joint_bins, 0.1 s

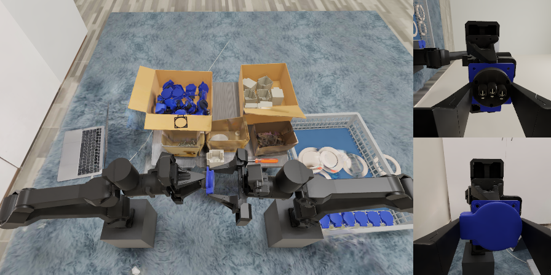R joints 87 41 25 20 -1 0, 15 2 288, 4 100 8, 100 -4 0, 59. L joints -80 29 23 11 8 -91, 24 30 284, 4 -100 8, 0 8 100, 38. Camera -197 15 822, 55 0 -84, 0 -100 0

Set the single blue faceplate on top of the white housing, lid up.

128 128 128 128 128 128 148 128 128 128 128 128 128 189
